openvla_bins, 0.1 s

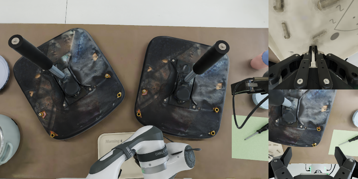R 353 8 540, 0 20 98, 100 -1 0, 88. L -13 304 818, -56 26 78, 24 96 -14, 9. Camera 874, 1 -15 -99

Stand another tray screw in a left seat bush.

128 128 128 128 128 128 255 120 124 113 127 132 128 1
